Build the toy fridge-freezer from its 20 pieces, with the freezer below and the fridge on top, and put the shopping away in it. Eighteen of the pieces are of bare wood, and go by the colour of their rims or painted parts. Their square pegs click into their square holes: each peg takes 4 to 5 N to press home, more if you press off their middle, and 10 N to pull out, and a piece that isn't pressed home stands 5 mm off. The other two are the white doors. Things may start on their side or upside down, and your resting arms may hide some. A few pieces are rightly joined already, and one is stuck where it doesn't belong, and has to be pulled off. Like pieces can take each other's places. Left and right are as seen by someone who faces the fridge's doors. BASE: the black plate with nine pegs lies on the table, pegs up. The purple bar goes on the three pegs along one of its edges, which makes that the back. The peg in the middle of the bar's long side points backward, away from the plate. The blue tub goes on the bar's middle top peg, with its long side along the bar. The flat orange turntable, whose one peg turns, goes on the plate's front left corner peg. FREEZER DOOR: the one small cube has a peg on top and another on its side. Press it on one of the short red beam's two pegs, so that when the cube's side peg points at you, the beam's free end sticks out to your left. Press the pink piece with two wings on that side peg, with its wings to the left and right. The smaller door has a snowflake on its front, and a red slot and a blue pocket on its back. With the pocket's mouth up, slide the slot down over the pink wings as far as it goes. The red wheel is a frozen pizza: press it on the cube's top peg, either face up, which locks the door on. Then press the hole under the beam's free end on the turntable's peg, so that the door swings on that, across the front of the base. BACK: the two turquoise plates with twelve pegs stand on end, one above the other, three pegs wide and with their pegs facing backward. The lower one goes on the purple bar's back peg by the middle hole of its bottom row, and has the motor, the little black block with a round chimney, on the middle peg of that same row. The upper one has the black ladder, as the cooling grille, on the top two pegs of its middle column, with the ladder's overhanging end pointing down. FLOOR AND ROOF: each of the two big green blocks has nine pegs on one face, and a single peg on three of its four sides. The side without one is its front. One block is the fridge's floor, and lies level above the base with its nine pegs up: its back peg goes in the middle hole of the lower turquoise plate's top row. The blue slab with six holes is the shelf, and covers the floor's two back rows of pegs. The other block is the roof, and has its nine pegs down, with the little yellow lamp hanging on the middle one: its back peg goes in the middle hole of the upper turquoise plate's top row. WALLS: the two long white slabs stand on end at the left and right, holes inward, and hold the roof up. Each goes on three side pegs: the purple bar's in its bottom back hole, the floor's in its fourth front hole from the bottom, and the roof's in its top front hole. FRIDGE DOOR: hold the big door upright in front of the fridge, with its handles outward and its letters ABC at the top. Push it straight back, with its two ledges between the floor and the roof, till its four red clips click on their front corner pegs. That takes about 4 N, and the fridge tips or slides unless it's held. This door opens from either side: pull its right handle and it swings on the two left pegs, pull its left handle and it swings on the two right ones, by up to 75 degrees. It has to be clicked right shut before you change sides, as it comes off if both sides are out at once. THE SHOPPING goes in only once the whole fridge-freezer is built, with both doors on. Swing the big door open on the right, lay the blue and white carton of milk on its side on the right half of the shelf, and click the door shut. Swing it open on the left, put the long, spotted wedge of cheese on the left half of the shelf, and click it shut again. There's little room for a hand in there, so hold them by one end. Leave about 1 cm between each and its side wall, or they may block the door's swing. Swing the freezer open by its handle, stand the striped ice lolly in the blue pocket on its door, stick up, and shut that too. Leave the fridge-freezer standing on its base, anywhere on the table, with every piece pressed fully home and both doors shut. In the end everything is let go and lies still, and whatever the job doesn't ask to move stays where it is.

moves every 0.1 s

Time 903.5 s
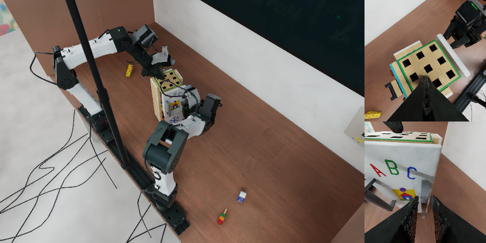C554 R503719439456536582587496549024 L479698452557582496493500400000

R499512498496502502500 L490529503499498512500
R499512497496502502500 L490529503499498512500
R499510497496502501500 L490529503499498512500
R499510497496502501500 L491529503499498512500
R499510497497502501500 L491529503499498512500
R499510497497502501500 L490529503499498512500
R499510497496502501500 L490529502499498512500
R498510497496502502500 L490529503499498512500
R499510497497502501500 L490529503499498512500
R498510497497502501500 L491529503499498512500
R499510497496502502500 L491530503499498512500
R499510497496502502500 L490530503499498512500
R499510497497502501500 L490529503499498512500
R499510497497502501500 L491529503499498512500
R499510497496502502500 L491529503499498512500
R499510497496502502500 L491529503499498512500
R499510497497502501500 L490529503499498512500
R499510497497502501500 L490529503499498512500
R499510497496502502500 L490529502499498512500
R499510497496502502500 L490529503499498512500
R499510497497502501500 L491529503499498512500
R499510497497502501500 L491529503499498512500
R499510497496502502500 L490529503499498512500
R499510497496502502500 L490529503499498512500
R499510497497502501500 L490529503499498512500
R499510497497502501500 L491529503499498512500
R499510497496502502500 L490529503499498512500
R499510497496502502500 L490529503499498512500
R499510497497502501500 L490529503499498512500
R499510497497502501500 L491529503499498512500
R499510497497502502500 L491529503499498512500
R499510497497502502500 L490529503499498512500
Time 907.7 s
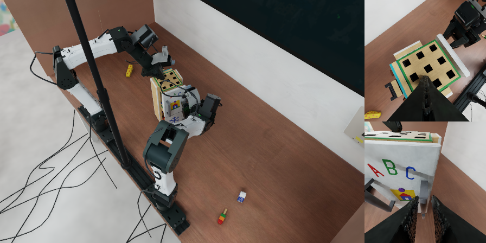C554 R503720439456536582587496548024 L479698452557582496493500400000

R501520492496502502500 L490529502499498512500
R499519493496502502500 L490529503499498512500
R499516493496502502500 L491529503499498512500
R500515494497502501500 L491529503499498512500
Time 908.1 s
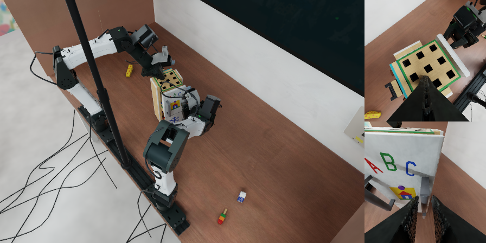C554 R503721439456536582587496548024 L479698452557582496493500400000

R500514494497502501500 L490529503499498512500
R500514494496502502500 L490529503499498512500
R500514494496502502500 L490529503499498512500
R500514494496502502500 L491529503499498512500
R500514494496502502500 L490529503499498512500
R500514494496502502500 L490529503499498512500
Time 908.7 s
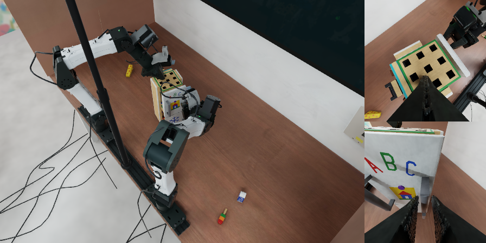C554 R503721439456536582587496548024 L479698452557582496493500400000

R500514494496502502500 L490529503499498512500
R500511495497502501500 L490529503499498512500
R501507497 L491530503498498512500
R502503499 L491529503498498512500
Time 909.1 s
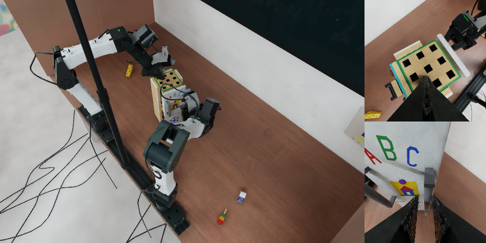C554 R502724437456538581588498548024 L479698452557582496493500400000

R502501499 L490529503499498512500
R502501499 L490529502499498512500
R502501499 L490529502499498512500
R502501499 L490529503499498512500
R502501499 L490529503499498512500
R502501499 L491529503499498512500
L491529503499498512500
L490529503499498512500
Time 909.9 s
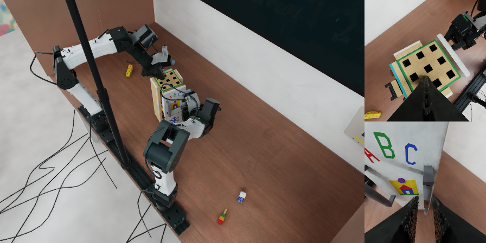C554 R502725437457538582588499547024 L479698452557582496493500400000

L490529502499498512500
R503491495501500499500 L490529503499498512500
R506482491503500498500 L491530503499498512500
R507479487503499498500 L491530503499498512500
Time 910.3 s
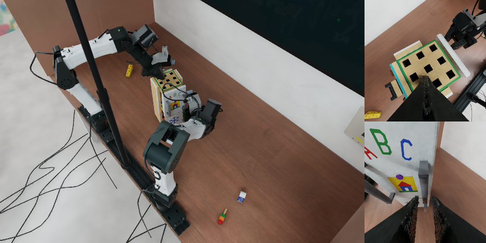C554 R504725435459540582589501545024 L479698452557582496493500400000

R504477488504497497500 L491529503499498512500
R501479491504496498500 L491529503499498512500
R501479494506496497500 L491529503499498512500
R501477496506496497500 L490529503499498512500
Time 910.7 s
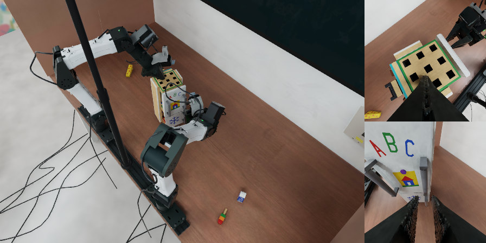C554 R506724431459541581590503544024 L479698452557582496493500400000

R501477495506496497500 L490529502499498512500
R501477496506496497500 L490529502499498512500
R501476498506496496500 L491529503499498512500
R500476500506496496500 L491529503499498512500
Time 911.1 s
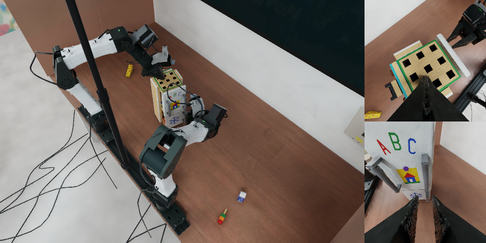C554 R507724428459542581590505544024 L479698452557582496493500400000

R500476503507496496500 L490529503499498512500
R500476504508496496500 L490529503499498512500
R499477504507496497500 L490529503499498512500
R499478504507496497500 L490529503499498512500
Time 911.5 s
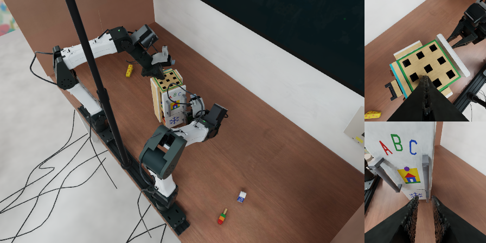C554 R507724428458542581590504544024 L479698452557582496493500400000

R499478504507496496500 L490529503499498512500
R499478504507497496500 L491529503499498512500
R500478504506497496500 L491529503499498512500
R500479504506497497500 L490529503499498512500
R500479505506497497500 L490529503499498512500
R500479505506497497500 L490529503499498512500
R500479505506497497500 L490530503499498512500
R500479505506497497500 L490530503498498512500
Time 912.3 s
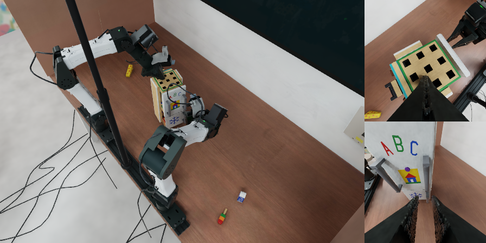C554 R507723428458541581589503545024 L479698452557582496493500400000

R500479505506497497500 L491529503499498512500
R499483503505497497500 L491529503499498512500
R498490501503498498500 L491529503499498512500
R498495500 L490529503499498512500
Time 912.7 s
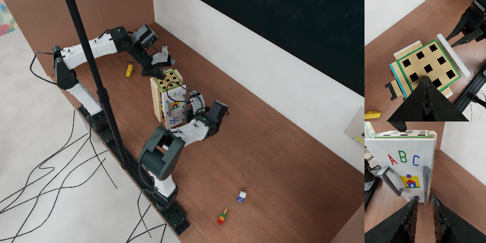C554 R507719429458539582589499546024 L479698452557582496493500400000

R499498500 L490529503499498512500
R499498500 L490529503499498512500
R499498500 L490529503499498512500
R499498500 L490529503499498512500
R499498500 L491529503499498512500
R499498500 L491529503499498512500
R499498500 L490529503499498512500
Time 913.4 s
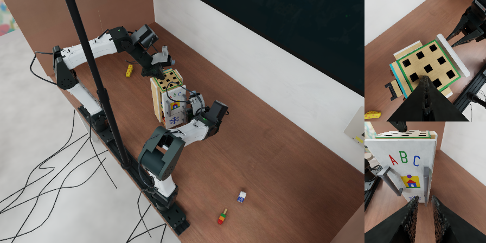C554 R507719429457539582588499547024 L479698452557582496493500400000

L490529503499498512500
L490529502499498512500
L490529503499498512500
L491529503499498512500
R496505506500499501500 L491529503499498512500
R493512511498499502500 L490529503499498512500
R491517515497500503500 L490529502499498512500
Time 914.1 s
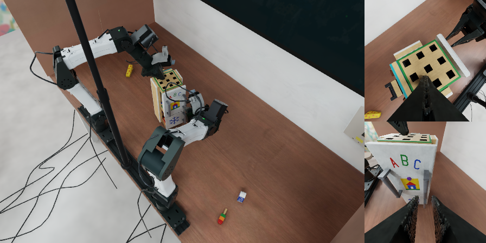C554 R506718431457537582588496548024 L479698452557582496493500400000

R489524516495501504500 L490529503499498512500
R493524511494502504500 L491530503499498512500
R495525508493503505500 L491529503499498512500
R496526507493503504500 L491529503499498512500
